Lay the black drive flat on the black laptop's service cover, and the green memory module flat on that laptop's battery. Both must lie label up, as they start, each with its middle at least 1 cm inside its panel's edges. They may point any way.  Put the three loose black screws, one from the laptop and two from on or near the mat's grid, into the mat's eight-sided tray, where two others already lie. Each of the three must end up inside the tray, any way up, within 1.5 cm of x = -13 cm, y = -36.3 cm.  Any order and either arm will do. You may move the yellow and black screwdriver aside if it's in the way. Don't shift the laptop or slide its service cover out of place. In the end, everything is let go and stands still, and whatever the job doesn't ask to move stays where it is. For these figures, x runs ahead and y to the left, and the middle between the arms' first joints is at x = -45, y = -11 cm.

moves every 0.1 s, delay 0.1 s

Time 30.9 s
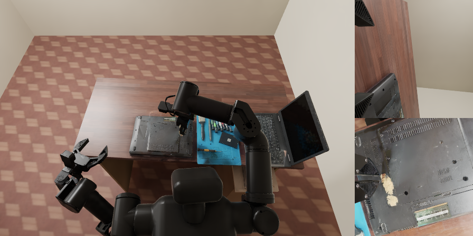C558 R505756387500600500536500593007e561675347 L402741372536525590593502463104e436771276

R501498499500506499500
R500499494500507499500e496491496
R502499497501509500500
R503499499501509500500
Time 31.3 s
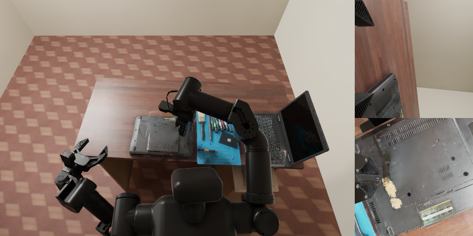C558 R505756385500600500546500589008e559672346 L402741372536525590593502463104e436771276

R503499500500506500500e499490496
R502499502e498491496
R503499502
hold
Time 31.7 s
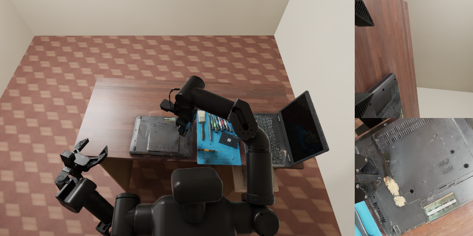C558 R506755385500600500552500585008e559669345 L402741372536525590593502463104e436771276

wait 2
R500502500
R500505500
R500507499
R501507499e497493496
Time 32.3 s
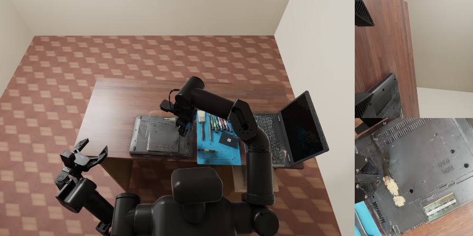C558 R506756385500600501552500586008e559669345 L402741372536525590593502463104e436771276

R501507499e496491496
R503505501
R501506500
R500507499
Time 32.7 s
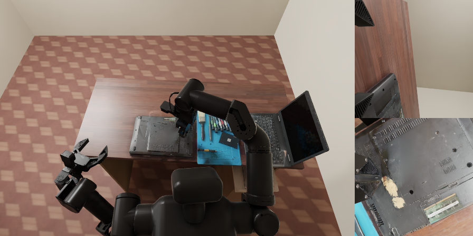C558 R506759385500600500552500586008e559667344 L402741372536525590593502463104e436771276

R500507498500499499500
R500507498e497498499
R500508499
R501505499
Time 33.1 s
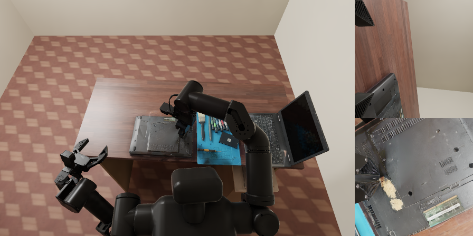C558 R506761385500600501551499586008e558668345 L402741372536525590593502463104e436771276

R500504499
R500504499
R500505499
R500504499
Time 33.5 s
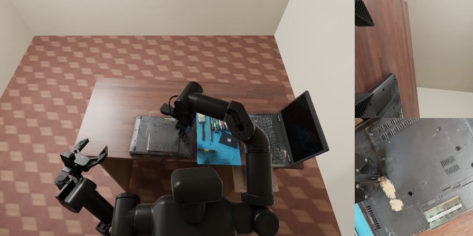C558 R506763385500600501551499586008e558668345 L402741372536525590593502463104e436771276

R500500500
hold
hold
hold
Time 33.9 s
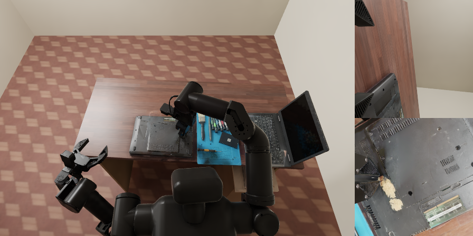C558 R506763385500600501551499586008e558668345 L402741372536525590593502463104e436771276

R500501499500500500491
R500500499500500500491
R499500498500500500495
R499500498
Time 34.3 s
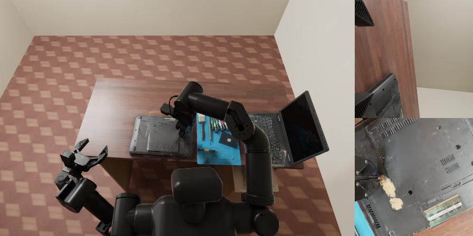C558 R506763385501600501551499586003e558668345 L402741372536525590593502463104e436771276

hold
hold
R500487500
R500474500
R498479503
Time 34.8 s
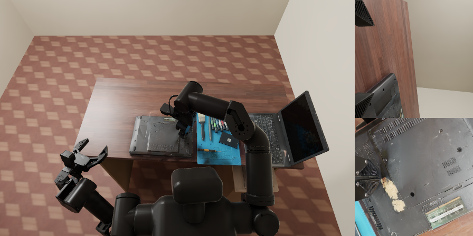C558 R506760384501600500551499586003e558667344 L402741372536525590593502463104e436771276

R498492503
hold
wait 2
R514498495
R528498489
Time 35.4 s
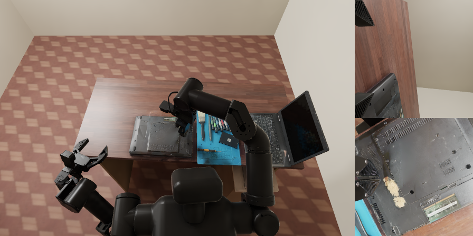C558 R506756384501600501551499586003e560665344 L402741372536525590593502463104e436771276

R533497489
R533499489500499500497
R534500488500498500497e535486491
R534501487500498500497e535486489
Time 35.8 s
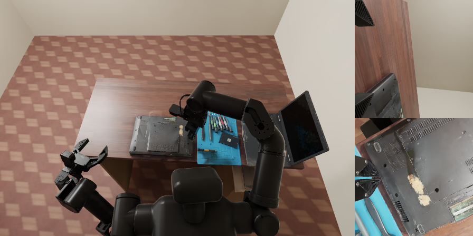C558 R518756379500600501550499587003e573662342 L402741372536525590593502463104e436771276

R536501487500498500497
R536502487500497500497
R535502487
R520501491e518490489
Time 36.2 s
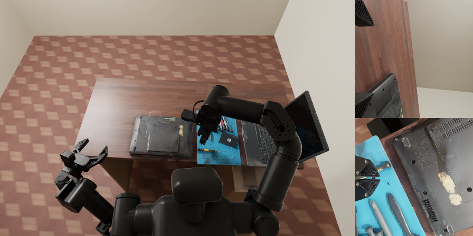C558 R533757373501600500547499588003e587660338 L402741372536525590593502463104e436771276

R521501492500498500497e518489487
R530501489501497499497
R535503486500498500497
R522502491
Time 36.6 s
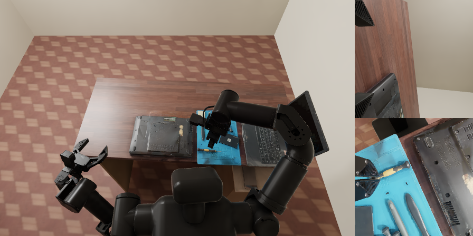C558 R543758368501600501544499590003e596658333 L402741372536525590593502463104e436771276

R521502490500499501497e519497487
R528502488500497500497e525497482
R536502486
R521501491
